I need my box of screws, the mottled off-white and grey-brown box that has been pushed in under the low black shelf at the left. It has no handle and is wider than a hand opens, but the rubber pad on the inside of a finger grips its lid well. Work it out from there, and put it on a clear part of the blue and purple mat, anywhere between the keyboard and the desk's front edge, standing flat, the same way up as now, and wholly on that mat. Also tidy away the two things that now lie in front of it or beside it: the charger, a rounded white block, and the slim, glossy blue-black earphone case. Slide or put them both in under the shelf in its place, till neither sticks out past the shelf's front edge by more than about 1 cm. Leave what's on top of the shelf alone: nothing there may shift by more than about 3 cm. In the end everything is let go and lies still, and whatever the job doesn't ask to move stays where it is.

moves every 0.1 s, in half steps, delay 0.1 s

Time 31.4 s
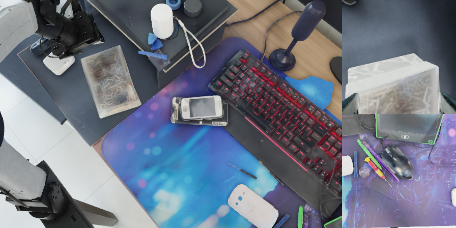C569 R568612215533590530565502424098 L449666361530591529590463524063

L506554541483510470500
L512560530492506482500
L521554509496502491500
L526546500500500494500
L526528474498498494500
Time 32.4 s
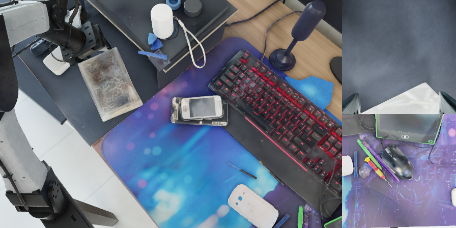C569 R568612215533590530565502424098 L450681364538589524586456526062

L547502383487484490500
L556510375484484487500
L540504392492478490500
L531496407495474493500
L531496407496474495500
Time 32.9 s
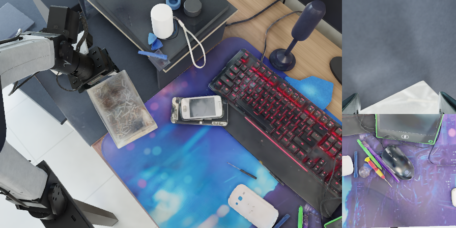C569 R568612215533590530565502424098 L458681344538589524583455533062

L531500407494472496500
L531504407494472496500
L531508409494472496500
L527510415494472496500
L523512425492474497500
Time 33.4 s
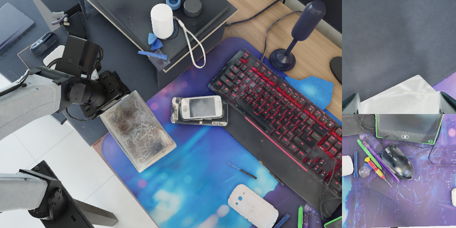C569 R568612215533590530565502424098 L467679328536589529579454540062

L516510439492476497500
L505510459495478498500
L501510465495482498500
L501512465495484498500
L504512464495486498500
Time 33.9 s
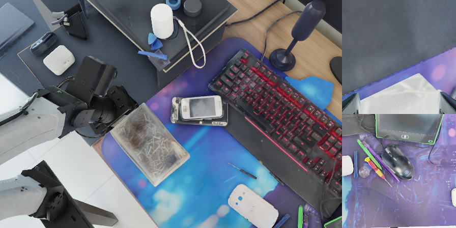C569 R568612215533590530565502424098 L472679319535589531575454547062

L502514464495488498500
L500514468495488498500
L498514468496490500500
L498512470496490500500
L498512470495490498500
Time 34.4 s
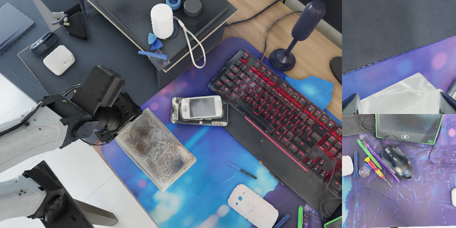C569 R568612215533590530565502424098 L474679316534589532574454549062

L494514474495490498500
L490514476495492498500
L490514480496494500500
L488514481496496500500
L489514483496496500500
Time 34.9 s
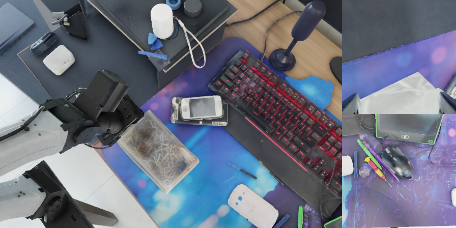C569 R568612215533590530565502424098 L475679314534588533573454551062

L489514483496496500500
L492510486496496500500
L496506491
L500504494
L500502496
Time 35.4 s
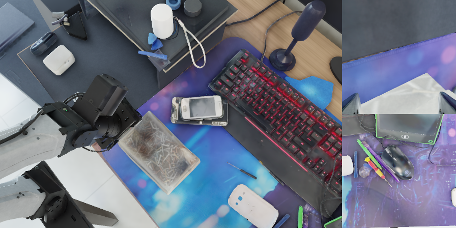C569 R568612215533590530565502424098 L474680313533589532572454553062

hold
hold
hold
L486488514500502500513
L472472531500502500513
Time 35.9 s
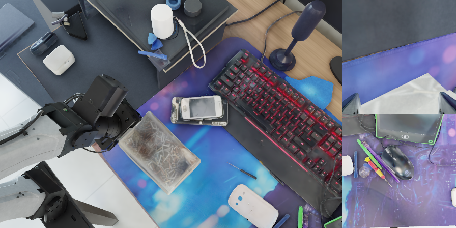C569 R568612215533590530565502424098 L474681312532589532571455554065

L459458552505506502507
L460440571516512502500
L459444567527526508500
L456456555533534517500
L452464546536540524500
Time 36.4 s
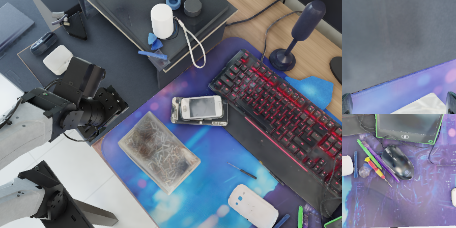C569 R568612215533590530565502424098 L464677318529590532574458552075

L447468544536540528500
L442474542535540533500
L438480539534540536500
L433484537535538537500
L430486536535538537500
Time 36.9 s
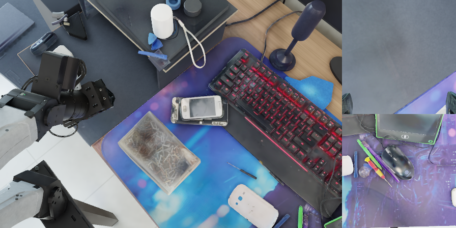C569 R568612215533590530565502424098 L454672324525587543589462526075

L431486533535538537500
L433486532533540538500
L437486531531540539500
L439484530531542537500
L442484528532542536500
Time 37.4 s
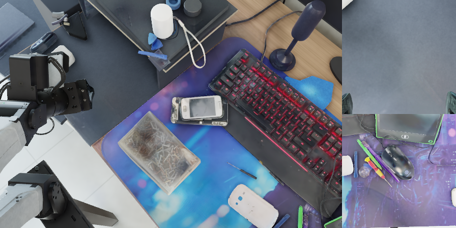C569 R568612215533590530565502424098 L441671330517581557598478502075

L445484529532544534500
L450492532532546524500
L454498536532548515500
L463508535529552503500
L471512534530554494500
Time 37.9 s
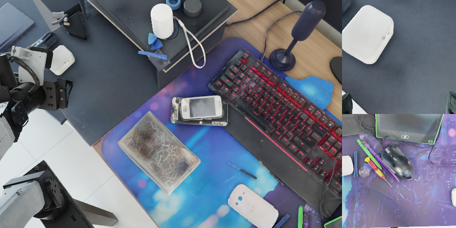C569 R568612215533590530565502424098 L427670337518570569598495480075

L475506539535556490500
L474492548540556488500
L482474544536544494500
L479468543540540496500
L476470540538536497500
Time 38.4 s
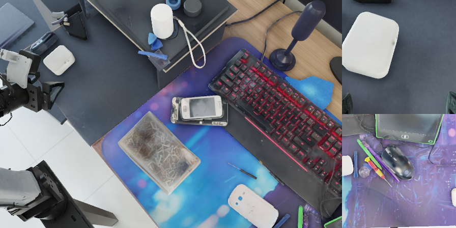C569 R568612215533590530565502424098 L422675342542559569589490455075

L467480540534532494500
L476480530527524497500
L478480526527520497500
L478482524525518498500
L471486525523516497500
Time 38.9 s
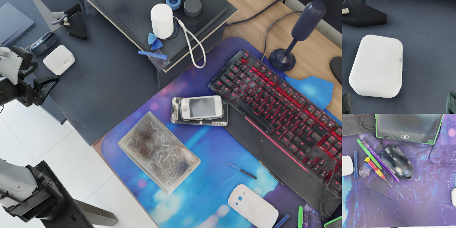C569 R568612215533590530565502424098 L419674347555549568580492441075

L472488522521516498500
L471486525523514499500
L471488525524514501500
L472488520522510500500
L475488517518508501500
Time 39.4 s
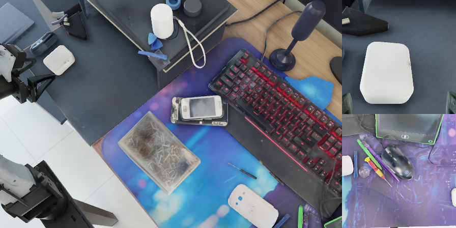C569 R568612215533590530565502424098 L417675349562543566575493434075

L479488513515504500500
L481488512513502501500
L480492510511500500500
L480492510509500501500
L483494507508500499500
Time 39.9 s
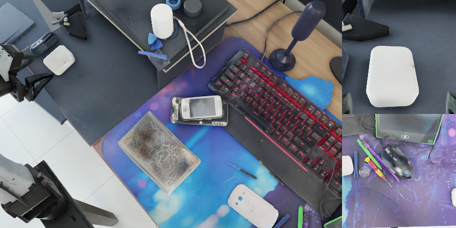C569 R568612215533590530565502424098 L416674350564540566573496432075

L492494506
L496498502
hold
hold
hold
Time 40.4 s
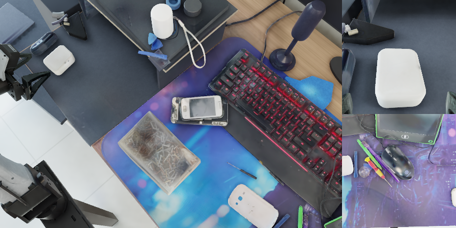C569 R568612215533590530565502424098 L414673351564537567573498431075

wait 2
L513518510498496501500
L525532518
L536542509491494493500
L546552500480494489500
L538548502480494489500
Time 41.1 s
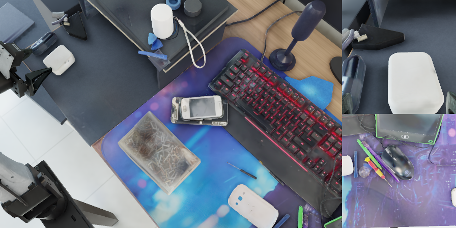C569 R568612215533590530565502424098 L414675355562535571574506433075

L531542502484496492500
L525536498484496492500
L524532496485496495500
L523528499488498496500
L525530498488498498500
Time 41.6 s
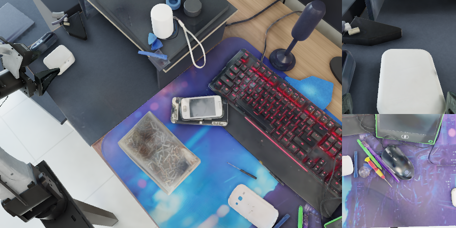C569 R568612215533590530565502424098 L417680357562535570575502434075

L523532499490498498500
L523530499490498498500
L522528495488498496500
L520522492488498498500
L516516491491498499500
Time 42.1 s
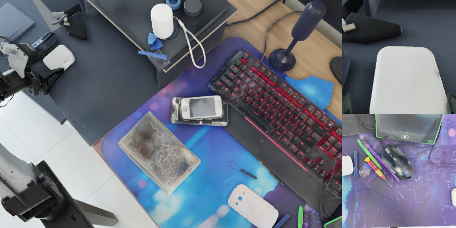C569 R568612215533590530565502424098 L419683359562536570575501434075

L516516491491498499500
L516514491491498499500
L516514491493498499500
L512510493
L506506498
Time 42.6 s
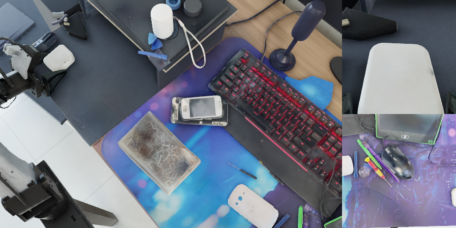C569 R568612215533590530565502424098 L420684358562537569575499434075

L502504499
hold
hold
hold
hold
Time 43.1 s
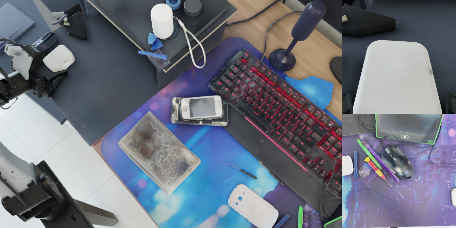C569 R568612215533590530565502424098 L421684358561538569576498435075

L502500499500502500460
L502500499500502500460
L502500499500502500460
L502500499500500500460
L500500500500500500460
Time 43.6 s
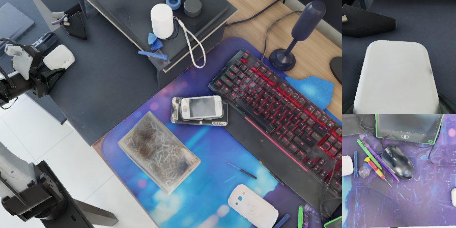C569 R568612215533590530565502424098 L421684358561538569576498435055

L502480499
L504460498
L530450494503504501490
L553446493507506506490
L548452495508504503490
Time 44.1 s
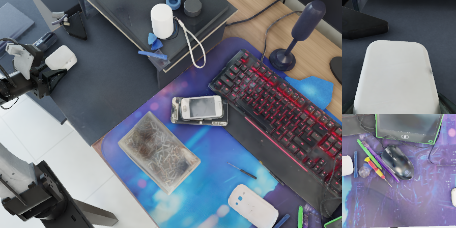C569 R568612215533590530565502424098 L424682356563539567574495433055

L550464494505502502490
L556474494505500502490
L573478489503502501490
L552478494
L548482506
